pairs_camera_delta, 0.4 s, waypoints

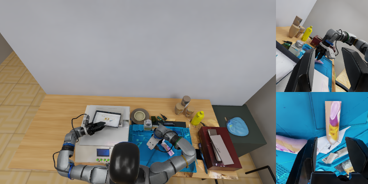R 119 334 982, -10 64 76, -76 -54 36, 40. L -203 195 852, 96 -28 3, 11 28 -95, 37. Camera 1035, 3 -63 -78

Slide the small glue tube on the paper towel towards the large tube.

R: position x=-3 y=-17 z=-37 rotation rx=-0.5 ry=-0.9 rz=+0.8 grip=+1 | L: position x=+0 y=+0 z=+0
